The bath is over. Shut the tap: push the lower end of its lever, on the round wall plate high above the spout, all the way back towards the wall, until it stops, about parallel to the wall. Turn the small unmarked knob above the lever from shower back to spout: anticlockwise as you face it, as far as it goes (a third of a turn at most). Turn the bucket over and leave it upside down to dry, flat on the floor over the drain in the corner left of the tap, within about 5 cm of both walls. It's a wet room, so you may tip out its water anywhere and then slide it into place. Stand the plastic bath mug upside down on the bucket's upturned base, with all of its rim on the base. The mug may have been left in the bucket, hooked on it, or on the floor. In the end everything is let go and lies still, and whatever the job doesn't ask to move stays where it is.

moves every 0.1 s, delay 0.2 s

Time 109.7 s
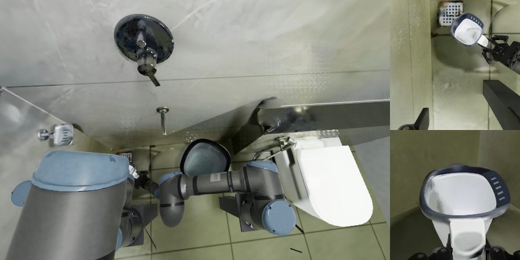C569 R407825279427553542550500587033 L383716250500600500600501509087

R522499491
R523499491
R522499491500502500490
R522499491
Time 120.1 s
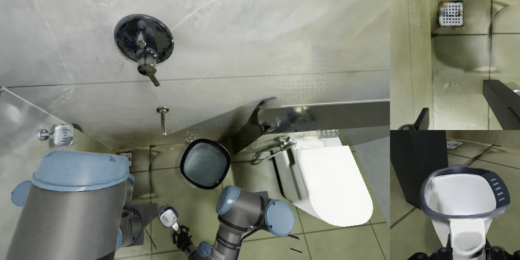C569 R484838193446553566577500563033 L383716250500600500600501509087

R501505501
R501504501
R502503501
R502503502
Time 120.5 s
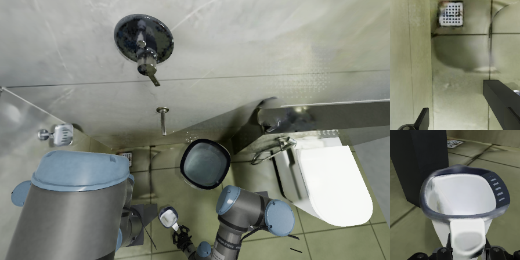C569 R484839192446553566577500563033 L383716250500600500600501509087

R502502502
R501502502
R501502502
R501501502
R501501502
R501501502
R501501502
R501501502
R501501502
R501501502
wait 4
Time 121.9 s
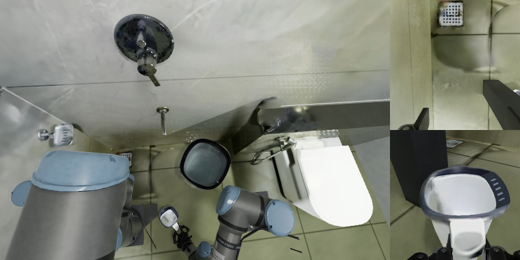C569 R485839193446553566577500563033 L383716250500600500600501509087

hold
R499500499500500500526
R499500499500500500526
R499500499500500500526
R500500500500500500526
R500500500500500500523
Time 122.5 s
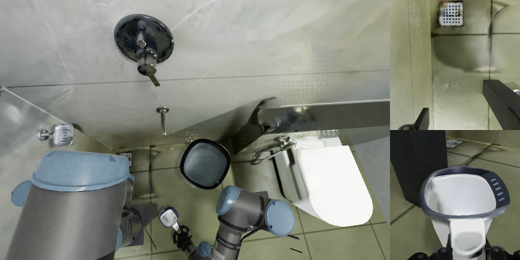C569 R485839192446553566577500563035 L383716250500600500600501509087

R500500500500500500506
hold
hold
hold
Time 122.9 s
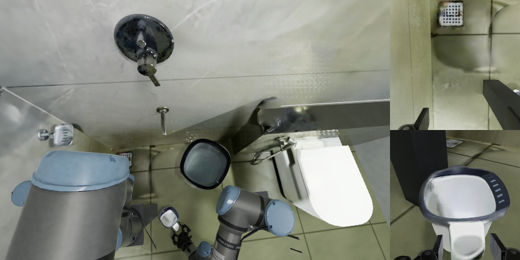C569 R485839192446553566577500563058 L383716250500600500600501509087

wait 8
R502495497
R505491494
R507486492
R509483488
R510481487
R510481486
R510480486
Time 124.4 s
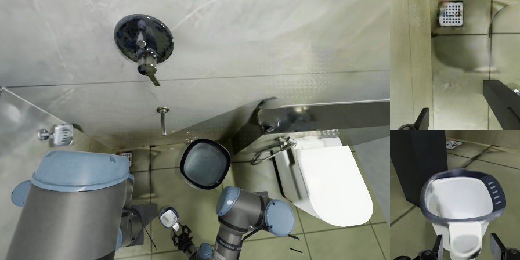C569 R486836191446553566577500563058 L383716250500600500600501509087

R509481487
R508480491500499498500
R507479494499498497500
R506477497499497495500
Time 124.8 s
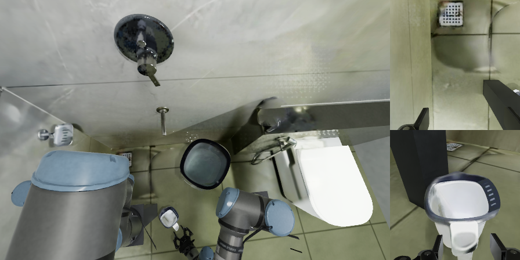C569 R489832188446553566577500563058 L383716250500600500600501509087

R505476499499496494500
R505476500499496494500
R505475501499496494500
R504477501499496494500
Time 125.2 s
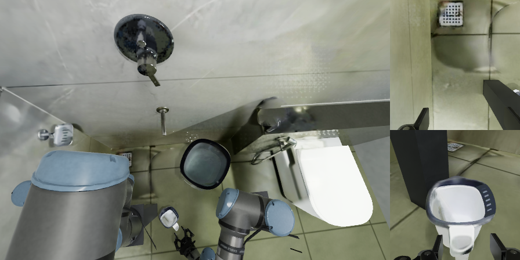C569 R490827188447555565576497565058 L383716250500600500600501509087

R503478503499496493500
R502478505499495493500
R501478507499495492500
R500478509498495491500
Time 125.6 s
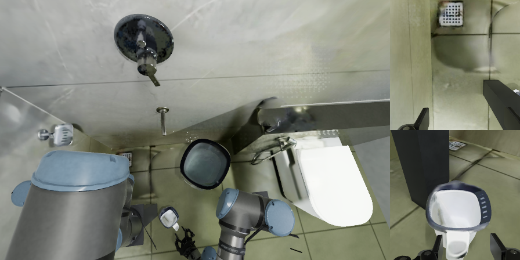C569 R491821188448558562573493568058 L383716250500600500600501509087

R500478510498495491500
R500478510498494491500
R500482508499495493500
R500481508499495493500
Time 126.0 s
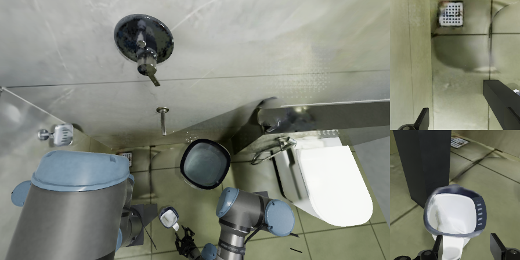C569 R491816191450563559569489571058 L383716250500600500600501509087

R499481508499495493500
R499480509499495492500
R499479510499495492500
R500478510498495491500
